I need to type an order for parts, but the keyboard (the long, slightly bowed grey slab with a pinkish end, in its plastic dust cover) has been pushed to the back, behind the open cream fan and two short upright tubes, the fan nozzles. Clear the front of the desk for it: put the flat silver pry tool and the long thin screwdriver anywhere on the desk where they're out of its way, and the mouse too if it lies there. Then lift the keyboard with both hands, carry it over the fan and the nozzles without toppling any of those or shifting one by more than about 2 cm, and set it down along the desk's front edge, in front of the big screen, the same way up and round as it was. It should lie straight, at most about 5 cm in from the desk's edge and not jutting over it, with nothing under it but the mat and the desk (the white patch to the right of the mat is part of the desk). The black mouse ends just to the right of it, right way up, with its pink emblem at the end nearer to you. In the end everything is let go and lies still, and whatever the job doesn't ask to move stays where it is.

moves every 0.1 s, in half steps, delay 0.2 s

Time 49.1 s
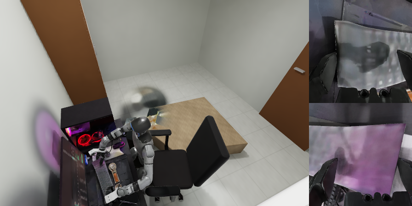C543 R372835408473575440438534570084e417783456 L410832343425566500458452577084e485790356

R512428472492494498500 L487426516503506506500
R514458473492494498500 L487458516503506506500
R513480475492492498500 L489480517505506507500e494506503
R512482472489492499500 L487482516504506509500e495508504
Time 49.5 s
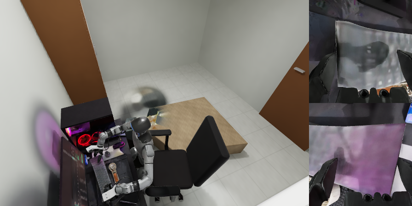C543 R371822408473576440438534571084e415779460 L409819342425566499458452577084e486785354

R510482472489492499500 L488480514503506508500
R510482472489492499500 L488484514503506508500
R510486476491494500500 L490486515503506508500
R511490479492494498500 L490488515503506506500
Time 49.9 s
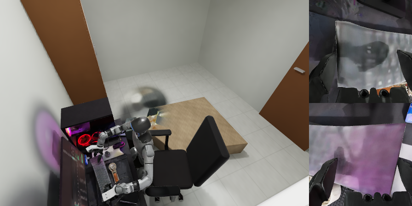C543 R371821408473575440438534571084e415779460 L409818342424565499457452577084e486786354

R510490480492494498500 L490488515503506506500
R510492480492494498500 L490490515503506506500
R510492480492494498500 L492492516504504505500
R510492480494494499500 L492492516504504505500
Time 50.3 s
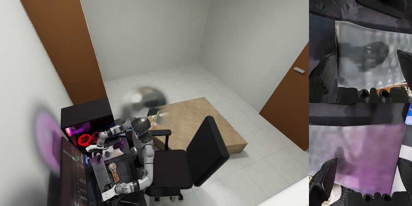C543 R371821408473575440438534571084e415779460 L409817342424565499458452577084e486786354

R512492481494494499500 L492490516504504505500
R512492481494494499500 L490490515505506507500
R512492481494494499500 L490490515505506507500
R512494481495496497500 L492492516505506507500
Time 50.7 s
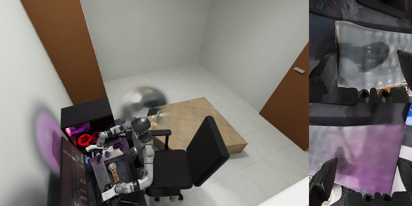C543 R371820408473575439438534570084e415779460 L409817342424565499458453577084e486786354

R512494481495496497500 L492492516506504505500
R512496481493494496500 L492492516504504505500
R512494481493494496500 L490492515504504505500
R512494481495494497500 L492492516504506505500
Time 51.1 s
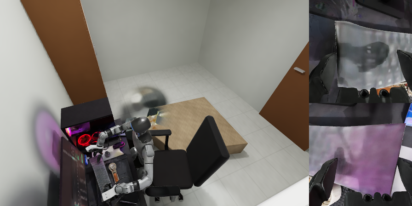C543 R370820408472575440438534571084e415779461 L409817342424565499458452577084e486786354

R512494481494494499500 L492492516504506505500
R511494483494494499500 L492492516504506505500
R539494493494496499500 L514494525504508505500
R567496505495498497500 L537494533504510505500
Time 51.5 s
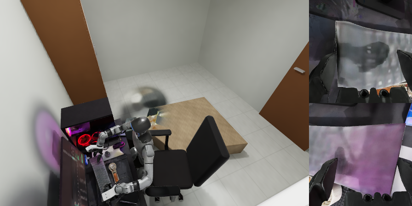C543 R370820408472574439438534570084e416779461 L409817342424565499458452577084e487786354

R566490503495498497500 L536492535505508507500
R563478504493498501500 L533484533504508509500
R571482507493500501500 L538482535504508509500e545516514
R587488514492500498500 L549486539503510506500e552516520
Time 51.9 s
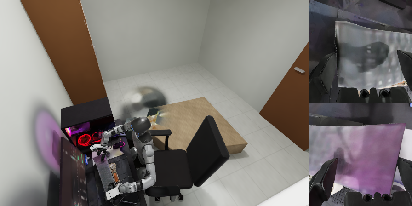C543 R379822411472575441439534572084e420786467 L416819345425566501459452578084e493786354

R568484504491498500500 L537484533503510508500
R572482501489496499500 L538484527501510507500
R579488507492496498500 L546488533502512505500
R592494514493498496500 L557494538503512504500
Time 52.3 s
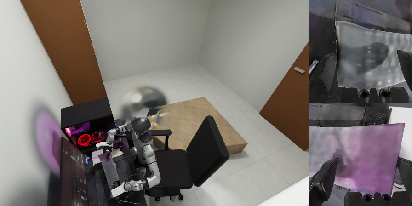C543 R389821416468575442442533575084e428793474 L425818349424565503461451578084e502788357

R573490506492496498500 L540488532503510506500e540506523
R573490506492498498500 L538486531503510508500e538508527
R583494509493498496500 L546490533502510505500
R596500514494498495500 L560498540502512501500
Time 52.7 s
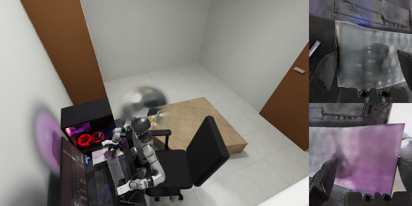C543 R400821421466574443444533576084e437797479 L434818352424564505464451579084e511787361

R576496506493496496500 L545496535503510504500
R575498507493496496500 L545498535503512504500
R584504512493496496500 L550504537503512504500
R595510518496498495500 L561510543504514500500
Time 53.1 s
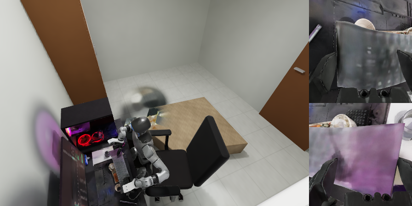C543 R411821425463574443446533578084e448799484 L443818356423564507466451580084e519786366

R571504507495496497500 L542504536504512502500
R550528499495494497500 L528530528504510502500
R541558494496492495500 L520560526504508500500
R539560498498492495500 L520564526506508497500
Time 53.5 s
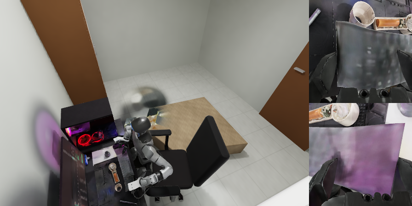C543 R422822429461573444449534579084e461799487 L451819359422563508470451582084e525785373

R533566492498490495500 L516572526507508495500
R529572488497492494500 L510578521506506497500
R529560488497492492500 L510566521507504495500
R531542489497492492500 L513550523507506495500
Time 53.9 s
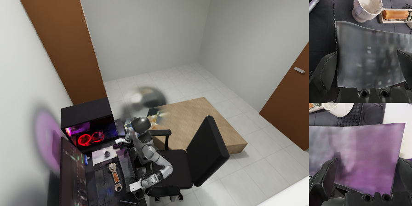C543 R423832430461573444448533579084e468799487 L452829360422562509471451583084e525789376

R531530489495492493500 L511536522506506497500
R527522500495494493500 L515528510508504497500
R524516515497494492500 L521518499508504497500
R524512524501494489500 L529514488508504493500
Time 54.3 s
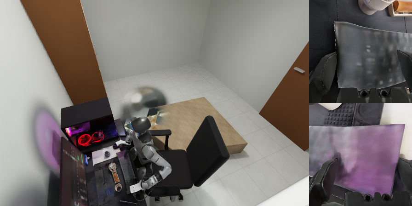C543 R423838430460572443447533578084e469798487 L452835360422561510472451583084e523792376

R519510528503496490500 L534514477505502491500
R517498527505500491500 L533500476501498489500
R510486528507502495500 L528488476499494488500
R491456518509502496500 L520460483499494488500
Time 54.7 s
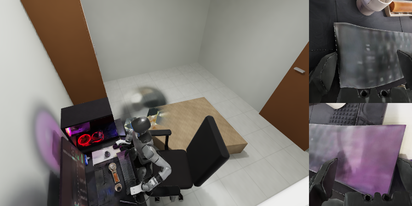C543 R424837431465569437445539574084e468797489 L452834358420558516477447582084e522790374

R471434508512502495500 L513436484498494487500
R484456510511502492500 L513456489498496487500
R509494518512500490500e485496508 L515488492499496488500
R516522526514504491500e505488516 L521514490499494488500
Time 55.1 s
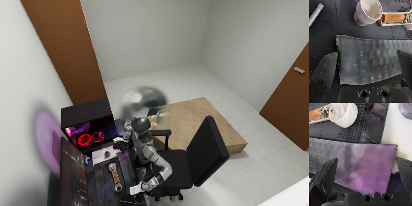C543 R418825429463568436444539573084e463798489 L452824356420558516478447582084e524787372

R510522521512504495500 L522520489498494487500
R510522519510504494500 L522522489498494487500
R510522519512504495500 L521522490498494487500
R508518515509502496500 L516518490498494490500
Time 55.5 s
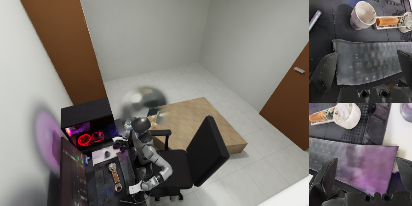C543 R419824430465569437445539574084e461798489 L452821356420558516478447582084e524785371

R504512509505500498500 L511512492499496493500
R502506505 L507506495
R500504504 L504504497
R499502502
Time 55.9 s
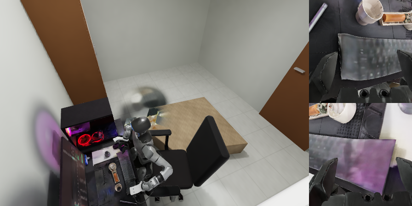C543 R420826432466572440446538575084e462798489 L454823355422562514474448581084e524785372

hold
hold
hold
hold
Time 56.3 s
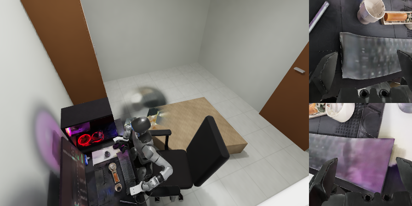C543 R420826432466573440446537576084e462798490 L454824355423562514473449581084e524785372

hold
hold
hold
hold
